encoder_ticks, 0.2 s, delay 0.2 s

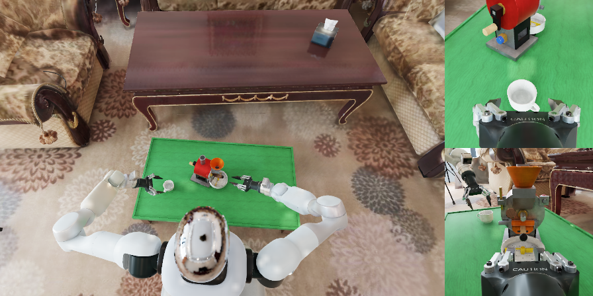R joints 12 40 -93 80 69 32 -24, 490 -79 309, 31 89 -35, 94 -33 0, 35. L joints 28 -20 30 -75 -37 -9 54, 438 330 263, 23 -67 -71, -95 -31 -1, 87. Camera -85 -34 1651, 51 2 -86, 8 -100 2
2181,2503,987,2956,2837,2415,1770,35,2364,1826,2388,1195,1633,1946,2659,87

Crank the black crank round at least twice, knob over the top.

2181,2503,987,2956,2837,2415,1770,34,2360,1857,2378,1180,1616,1945,2674,88
